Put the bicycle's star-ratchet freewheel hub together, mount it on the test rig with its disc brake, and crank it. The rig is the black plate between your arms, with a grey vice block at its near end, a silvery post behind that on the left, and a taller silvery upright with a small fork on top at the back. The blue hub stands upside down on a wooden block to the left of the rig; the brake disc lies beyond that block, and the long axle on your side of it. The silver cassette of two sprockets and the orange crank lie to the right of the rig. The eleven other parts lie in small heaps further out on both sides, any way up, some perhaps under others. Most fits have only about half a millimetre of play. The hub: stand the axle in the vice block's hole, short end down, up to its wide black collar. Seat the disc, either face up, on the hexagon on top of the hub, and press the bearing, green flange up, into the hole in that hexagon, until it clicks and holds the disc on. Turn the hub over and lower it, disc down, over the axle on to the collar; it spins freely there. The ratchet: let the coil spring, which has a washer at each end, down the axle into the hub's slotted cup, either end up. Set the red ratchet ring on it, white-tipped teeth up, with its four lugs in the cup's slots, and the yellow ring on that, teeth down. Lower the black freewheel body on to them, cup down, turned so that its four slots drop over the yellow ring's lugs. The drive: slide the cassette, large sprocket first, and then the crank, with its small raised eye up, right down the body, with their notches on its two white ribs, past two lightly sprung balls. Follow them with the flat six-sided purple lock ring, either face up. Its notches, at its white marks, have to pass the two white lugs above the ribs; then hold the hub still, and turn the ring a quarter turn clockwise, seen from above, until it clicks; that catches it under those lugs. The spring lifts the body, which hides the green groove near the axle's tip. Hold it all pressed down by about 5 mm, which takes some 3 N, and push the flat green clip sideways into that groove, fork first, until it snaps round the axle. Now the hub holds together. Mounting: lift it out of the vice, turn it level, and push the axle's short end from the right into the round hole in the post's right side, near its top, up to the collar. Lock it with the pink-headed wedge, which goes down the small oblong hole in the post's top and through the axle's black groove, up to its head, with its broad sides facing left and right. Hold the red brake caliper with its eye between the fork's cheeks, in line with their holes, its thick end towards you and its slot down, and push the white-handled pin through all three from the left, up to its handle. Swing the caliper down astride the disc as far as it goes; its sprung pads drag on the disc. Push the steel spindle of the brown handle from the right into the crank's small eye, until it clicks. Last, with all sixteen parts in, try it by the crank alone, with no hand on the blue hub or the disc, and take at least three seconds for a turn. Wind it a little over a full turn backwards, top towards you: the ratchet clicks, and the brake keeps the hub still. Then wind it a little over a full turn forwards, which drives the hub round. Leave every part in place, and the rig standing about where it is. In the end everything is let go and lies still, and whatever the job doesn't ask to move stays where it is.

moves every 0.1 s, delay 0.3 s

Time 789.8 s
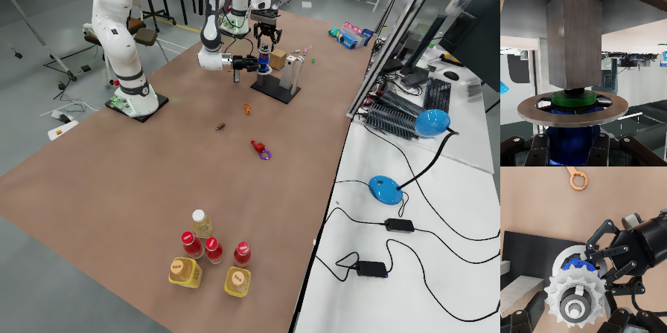C556 R529637532500600499409500541072e419538492 L531657532600500503497500600040e469587626

R479471459499486501500
R474487450498484501500
R470500447498483501500
R468509446498483501500
R474509460498487500500
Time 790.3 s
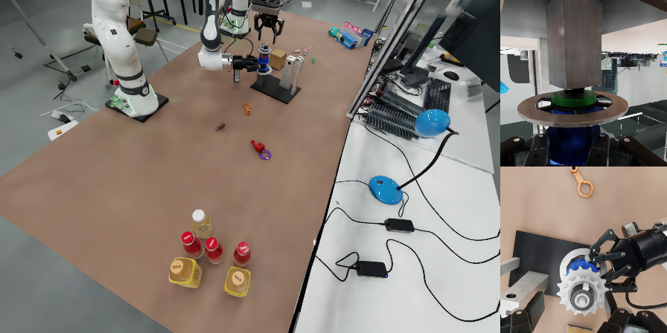C556 R528626527501600501406500535072e416534489 L531657532600500503497500600040e469587626

R477516464498487499500
R479523466498485498500
R478531463498483498500
R482525469498487498500
R482527470499487498500
